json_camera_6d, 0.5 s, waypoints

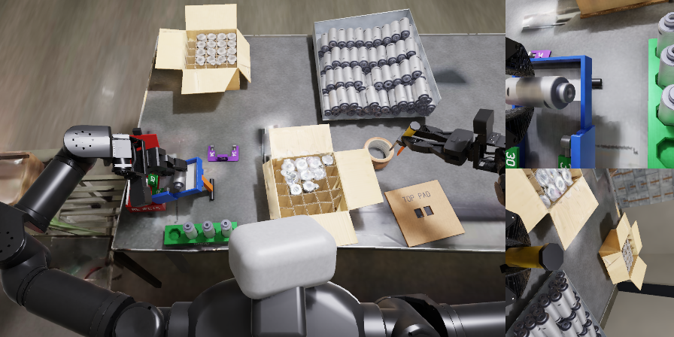R 444 -95 1052, -68 -29 67, 63 -70 34, 22. L -223 7 1128, 40 19 90, -90 24 35, 33. Camera 1153, -1 -46 -89
{"right": {"position": [0.444, -0.095, 1.052], "rotation": [-0.376, -0.654, -0.656, 0.629, -0.700, 0.338], "gripper": 0.022}, "left": {"position": [-0.223, 0.007, 1.128], "rotation": [0.145, 0.952, -0.271, -0.905, 0.238, 0.353], "gripper": 0.033}}

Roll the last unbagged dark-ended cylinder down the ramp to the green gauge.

{"right": {"position": [0.519, -0.048, 1.167], "rotation": [-0.383, -0.725, -0.572, 0.708, -0.629, 0.322], "gripper": 0.000}, "left": {"position": [-0.222, 0.003, 1.125], "rotation": [0.146, 0.953, -0.264, -0.902, 0.238, 0.360], "gripper": 0.000}}
